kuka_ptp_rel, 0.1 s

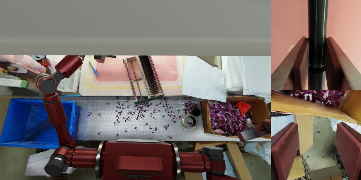R joints 95 48 -73 -115 123 107 9, 174 -643 225, -14 -44 -89, 32 -87 38, 36. L joints -39 85 41 -56 -136 80 -118, 669 235 208, 17 -2 -98, 97 -14 18, 14. Torso joints 386. Base. Camera 182 17 1036, 28 1 -96, 3 -100 0

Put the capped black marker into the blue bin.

R: GRIP(36.2)
L: GRIP(0.0)
SET_base({forward -4.5, left -1.1, turn_left -0.13})
